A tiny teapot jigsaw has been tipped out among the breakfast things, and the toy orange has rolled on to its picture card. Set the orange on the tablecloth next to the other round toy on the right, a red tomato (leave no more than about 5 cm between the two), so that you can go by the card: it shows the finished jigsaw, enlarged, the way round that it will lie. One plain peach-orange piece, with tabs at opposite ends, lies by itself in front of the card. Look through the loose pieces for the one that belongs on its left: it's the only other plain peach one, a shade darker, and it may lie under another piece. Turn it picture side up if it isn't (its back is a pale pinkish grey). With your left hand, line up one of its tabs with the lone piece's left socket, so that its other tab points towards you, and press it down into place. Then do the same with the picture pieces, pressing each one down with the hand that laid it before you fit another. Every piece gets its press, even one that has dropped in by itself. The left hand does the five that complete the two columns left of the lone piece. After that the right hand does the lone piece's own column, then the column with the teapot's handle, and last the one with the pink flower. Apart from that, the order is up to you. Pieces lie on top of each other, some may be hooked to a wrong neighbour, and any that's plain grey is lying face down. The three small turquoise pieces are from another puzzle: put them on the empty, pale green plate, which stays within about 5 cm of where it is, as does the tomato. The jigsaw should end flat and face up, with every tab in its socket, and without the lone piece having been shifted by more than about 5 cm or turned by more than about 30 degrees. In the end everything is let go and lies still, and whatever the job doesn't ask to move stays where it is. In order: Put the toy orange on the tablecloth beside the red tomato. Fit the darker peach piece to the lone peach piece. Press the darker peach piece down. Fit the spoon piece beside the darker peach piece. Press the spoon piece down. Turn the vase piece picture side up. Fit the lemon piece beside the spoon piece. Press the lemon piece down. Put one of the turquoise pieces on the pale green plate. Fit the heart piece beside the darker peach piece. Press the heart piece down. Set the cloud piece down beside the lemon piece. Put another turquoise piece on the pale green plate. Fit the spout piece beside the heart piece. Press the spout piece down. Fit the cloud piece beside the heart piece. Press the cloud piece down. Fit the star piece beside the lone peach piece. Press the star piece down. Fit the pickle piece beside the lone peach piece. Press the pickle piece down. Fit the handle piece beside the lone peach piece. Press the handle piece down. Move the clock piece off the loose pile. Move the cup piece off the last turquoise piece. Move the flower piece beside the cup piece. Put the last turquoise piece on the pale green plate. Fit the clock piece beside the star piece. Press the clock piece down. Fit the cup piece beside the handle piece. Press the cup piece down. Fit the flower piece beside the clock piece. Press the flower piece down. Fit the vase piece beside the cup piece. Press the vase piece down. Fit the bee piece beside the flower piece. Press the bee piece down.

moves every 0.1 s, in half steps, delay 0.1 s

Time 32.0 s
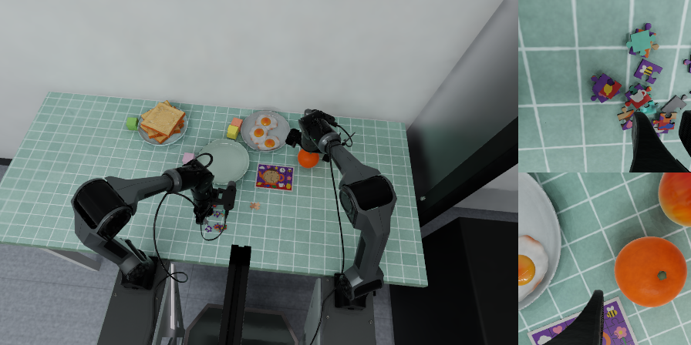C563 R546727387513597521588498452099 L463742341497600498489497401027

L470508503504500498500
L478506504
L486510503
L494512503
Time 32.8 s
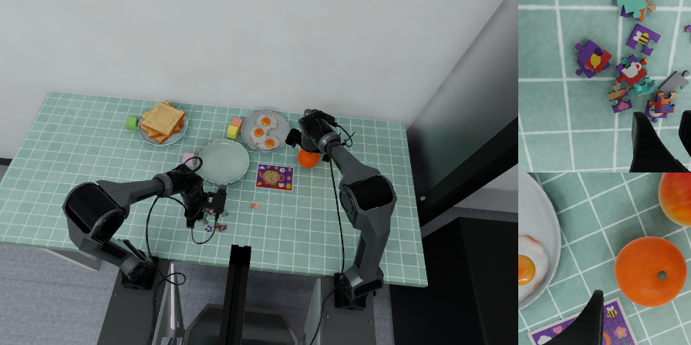C563 R546727387513597521588498452099 L457744339498600498490498401027

L502508502
L502506504
L502506504
L502506504
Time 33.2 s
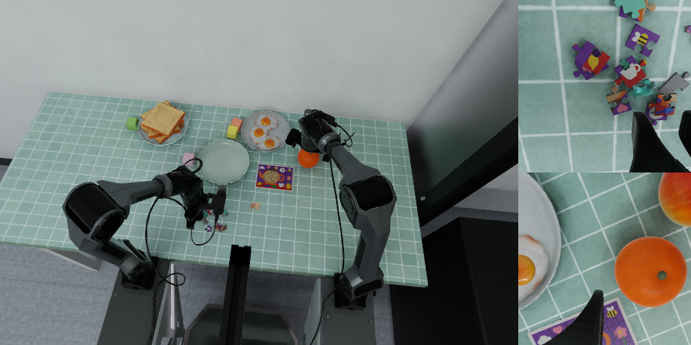C563 R546727387513597521588498452099 L457745339498600498490498401027

L502506504
L500504504
L500504502
hold
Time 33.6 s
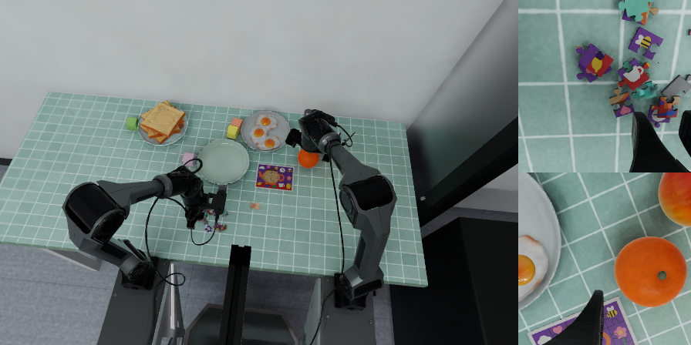C563 R546727387513597521588498452099 L458745339499600500490499401027

hold
hold
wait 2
L500506496
L499510494
